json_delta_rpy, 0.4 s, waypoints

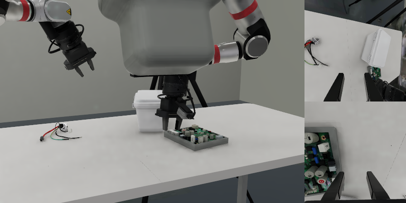R 113 -115 70, -2 14 -99, -14 98 14, 44. L 351 133 259, 39 -47 -80, -3 -87 49, 39. Camera -839 360 382, 90 -38 -20, -39 -92 0

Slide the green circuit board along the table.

{"right": {"position": {"x": -0.5, "y": 11.1, "z": -21.1}, "rotation": {"roll": -0.2, "pitch": -0.4, "yaw": 0.5}, "grip": 0.51}, "left": {"position": {"x": 0.0, "y": 0.1, "z": -0.1}, "grip": 0.46}}
